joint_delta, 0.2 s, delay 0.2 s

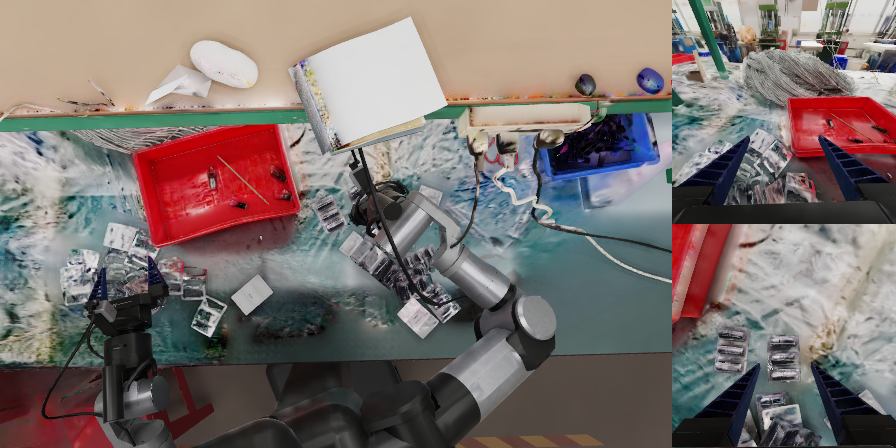R joints -12 -62 11 -113 -53 72 -71, 384 -342 53, 42 8 -90, 20 -98 0, 75. L joints 12 11 0 -133 17 38 94, 438 218 165, 95 -15 -27, -15 -99 2, 103. Camera 279 -217 1071, 7 -3 -100, -39 -92 0

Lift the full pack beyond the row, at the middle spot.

R504537532539545465495497
